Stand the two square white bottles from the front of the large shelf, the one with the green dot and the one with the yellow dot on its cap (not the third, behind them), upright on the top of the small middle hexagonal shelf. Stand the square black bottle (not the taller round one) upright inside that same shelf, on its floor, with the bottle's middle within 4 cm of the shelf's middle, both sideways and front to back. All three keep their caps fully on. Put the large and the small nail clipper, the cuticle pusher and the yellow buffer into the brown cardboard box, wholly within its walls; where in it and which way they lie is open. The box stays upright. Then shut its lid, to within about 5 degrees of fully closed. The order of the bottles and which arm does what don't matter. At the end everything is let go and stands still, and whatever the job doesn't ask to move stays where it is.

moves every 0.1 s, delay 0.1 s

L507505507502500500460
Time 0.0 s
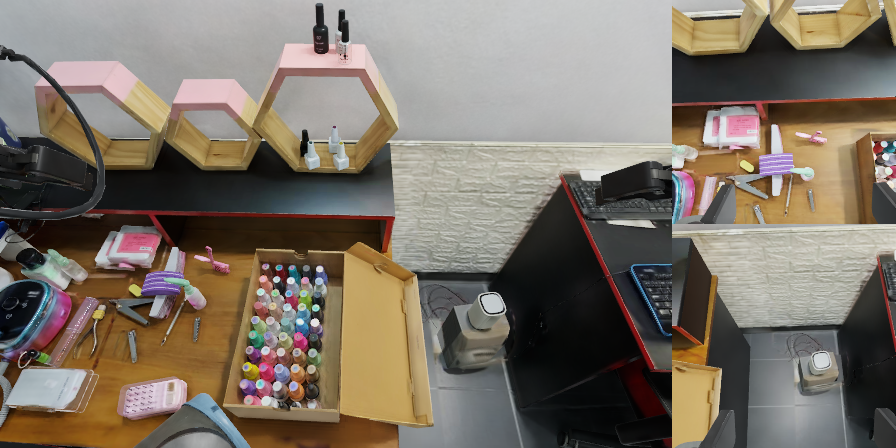C554 R591591324502588547600501495087 L408588331501588548600501495088

L515510513503500500460
L529519526506500499460
L538524533508500499468
L546531541510500499482
L549532543510500499492
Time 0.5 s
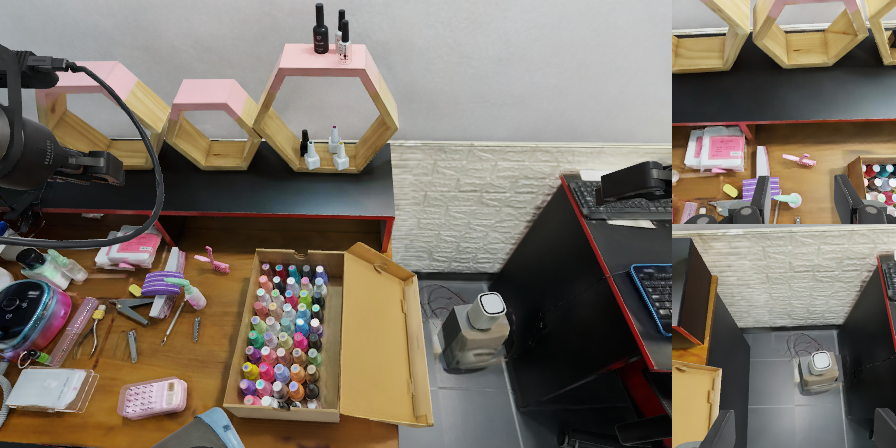C554 R591591324502588547600501495087 L419595341502584555600501496042

L550534545510500499500
L550533545510500499500
L550534544510500499500
L550533544510500499500
L551534544510500499500
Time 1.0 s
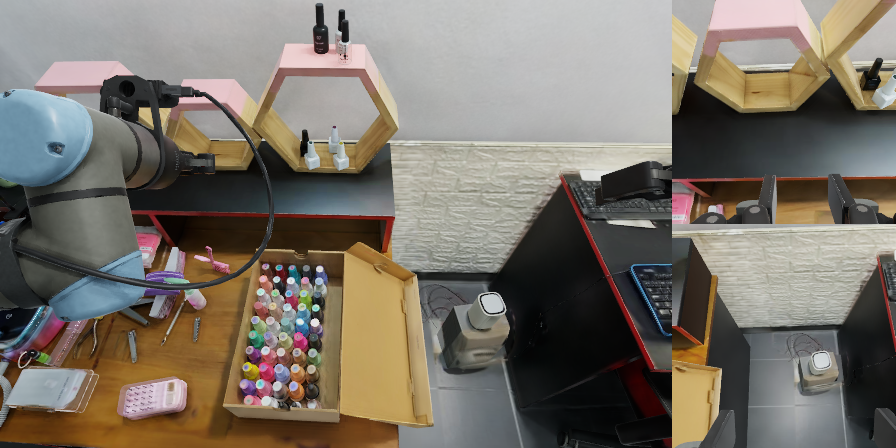C554 R591591324502588547600501495087 L441610361503573568600500496038

L550534545510500499500
L550534544510500500500
L550534544510500500500
L551532544511500500500
L551532545511500499500
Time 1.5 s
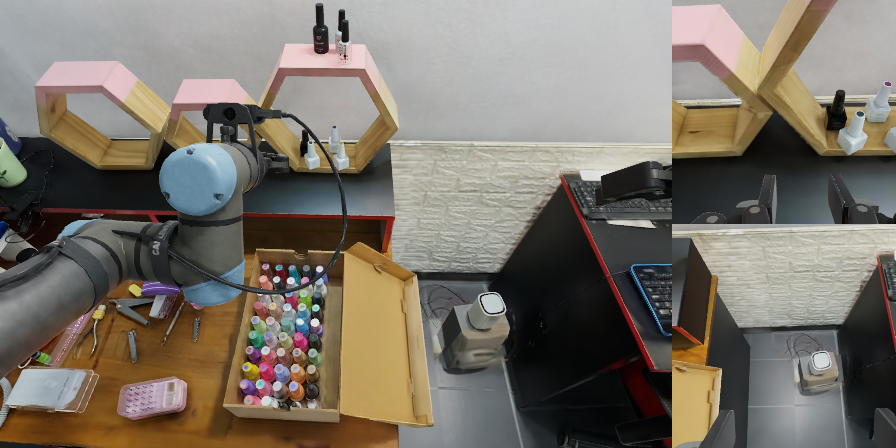C554 R591591324502588547600501495087 L464625381503561579600500496038

L547531542510500499500
L543529539509500500500
L527523533505500500500
L514518528
L502509516
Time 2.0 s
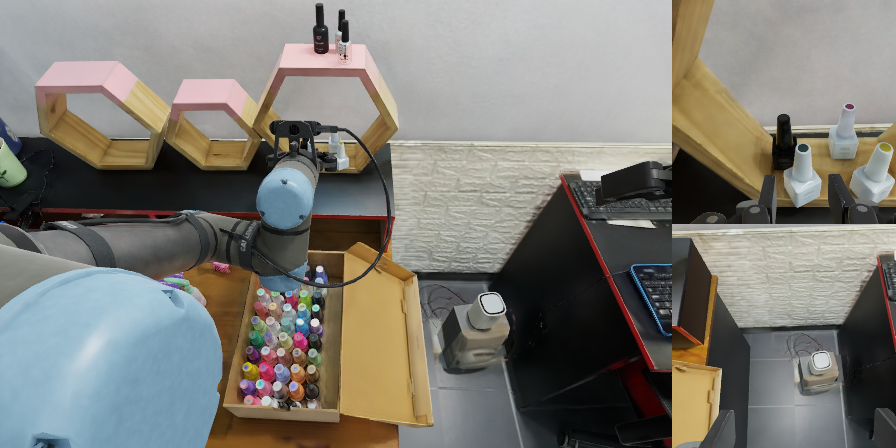C554 R591591324502588547600501495087 L482638398503550586600500496038

L501504507
hold
hold
L501504508
L503509515
L503512519
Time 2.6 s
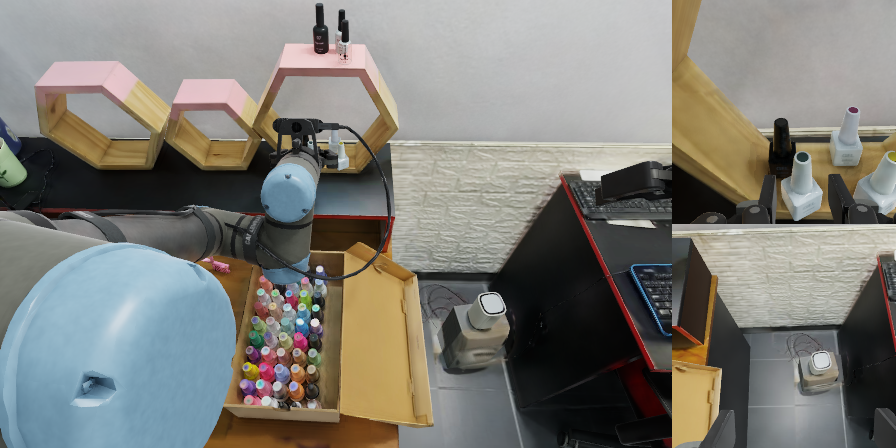C554 R591591324502588547600501495087 L483640403503550586600500496038

L502511517
L501510516
L500509516
L500506510501500500463
L500502504501500500463
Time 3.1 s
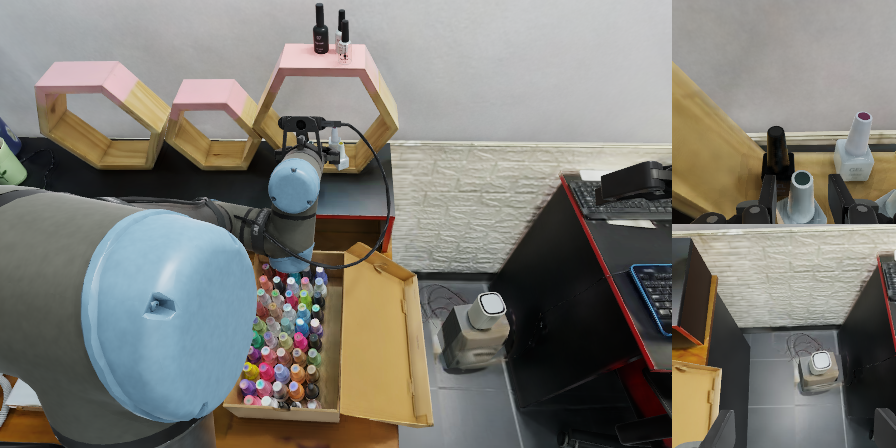C554 R591591324502588547600501495087 L484645410503550586600500496037

L500500500500501500466
L500501500499501501481
L500501500500500500483
L500501500500500500483
L501501500500500500483
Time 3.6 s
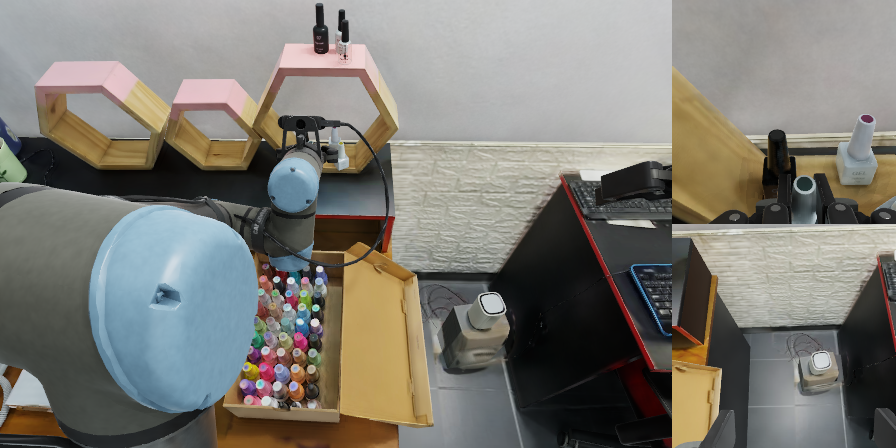C554 R591591324502588547600501495087 L483645411503550587600500496018

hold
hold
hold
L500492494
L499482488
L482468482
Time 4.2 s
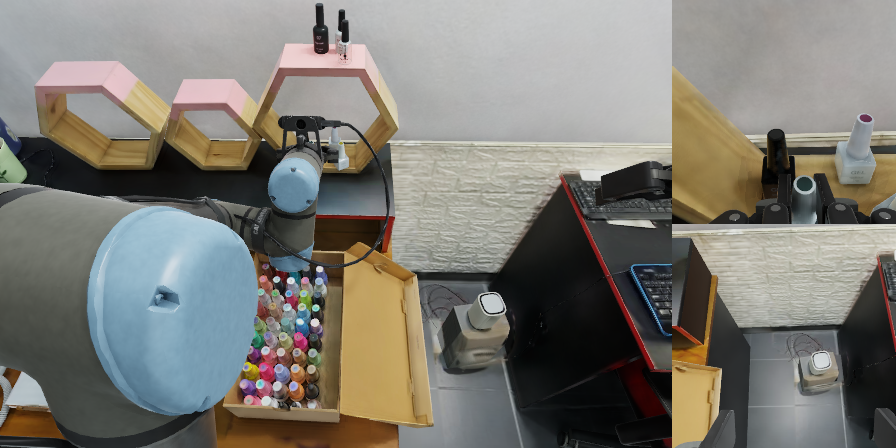C554 R591591324502588547600501495087 L484644410504550586600500496018

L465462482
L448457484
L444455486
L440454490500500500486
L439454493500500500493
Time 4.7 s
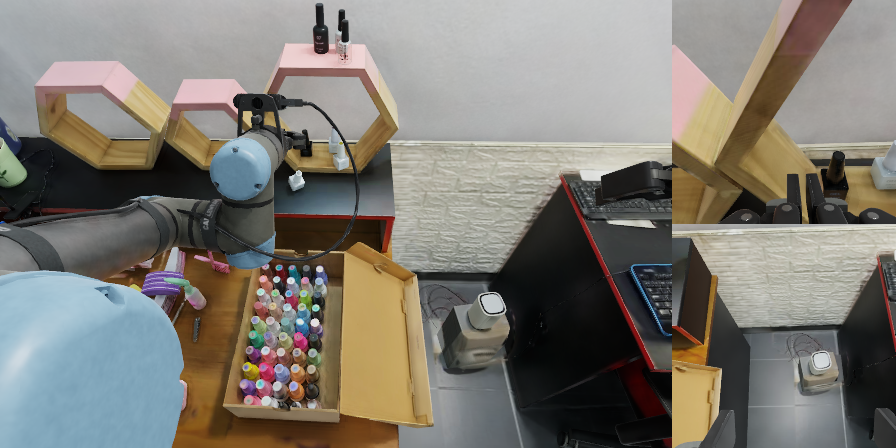C554 R591591324502588547600501495087 L466626402504550586600500496005

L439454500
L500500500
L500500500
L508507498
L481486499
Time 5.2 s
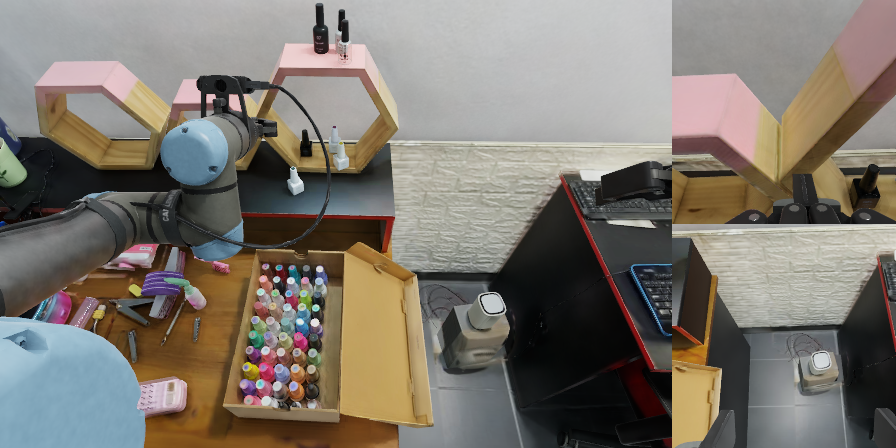C554 R591591324502588547600501495087 L454618401504550586600500495000

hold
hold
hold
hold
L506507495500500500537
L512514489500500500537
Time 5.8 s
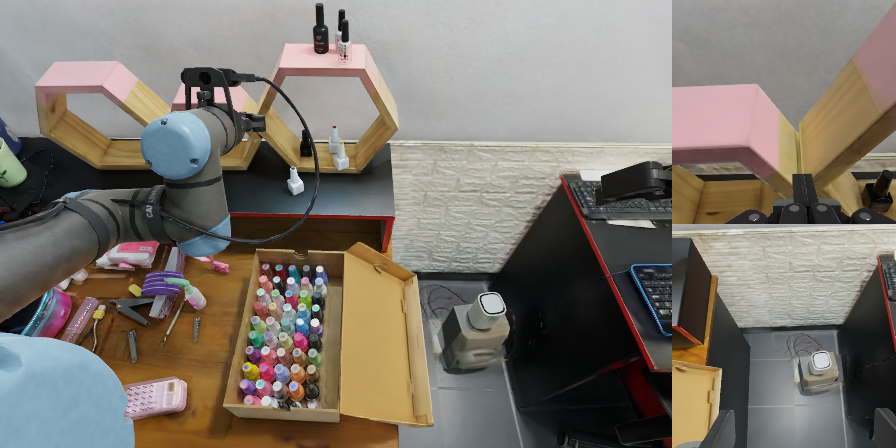C554 R591591324502588547600501495087 L452616401504550586600500496002

L524528479500500500535
L530535473500500500522
L536543468500500500510
L537544467
L535542469
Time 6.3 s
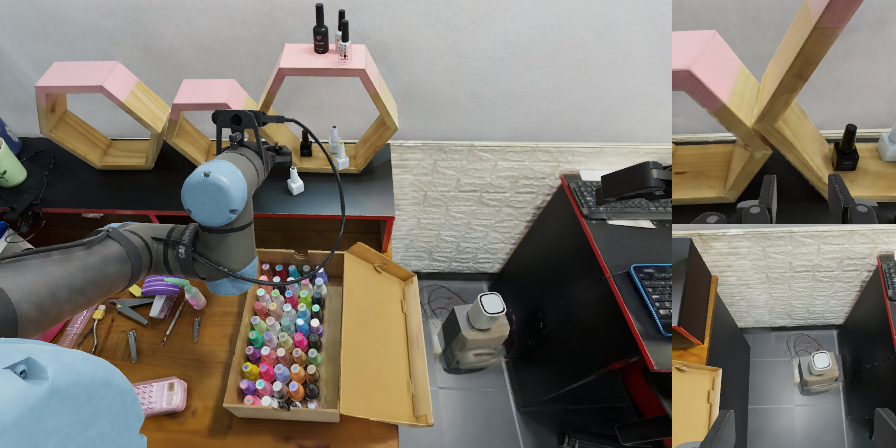C554 R591591324502588547600501495087 L464630390504550587600500496038

L532539472
L520530491
L511523508
L502511513
L501504506
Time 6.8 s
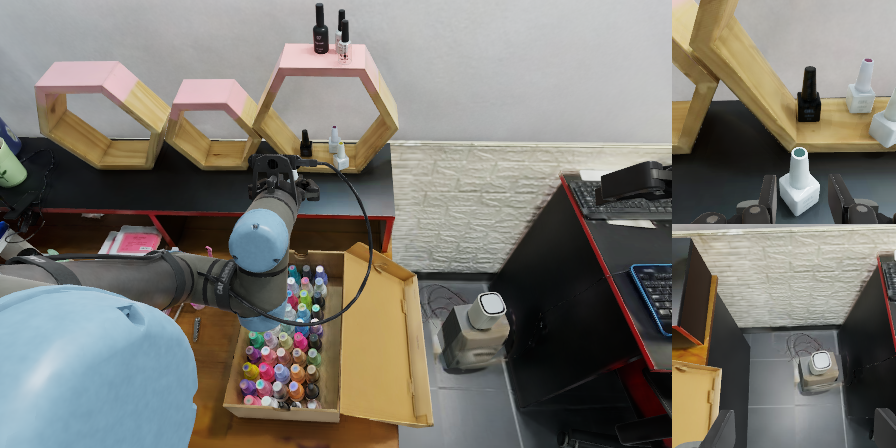C554 R591591324502588547600501495087 L474644385504550586600501496038

hold
hold
L500504508
L501509516
L501513520
L500512518
